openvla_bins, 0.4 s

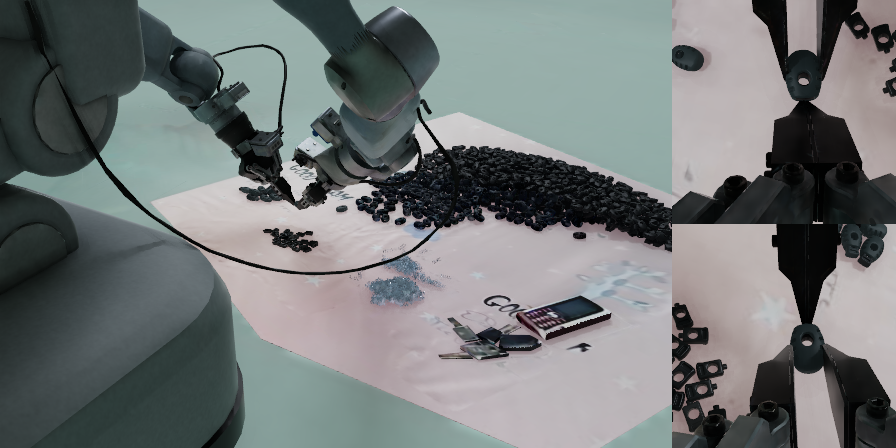R -62 -38 1484, -45 35 82, 54 -62 57, 14. L -82 -42 1499, 61 76 21, -57 61 -55, 0. Camera 711, -1 -88 -47

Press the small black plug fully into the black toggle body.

128 129 128 128 128 128 0 122 126 132 128 128 128 0
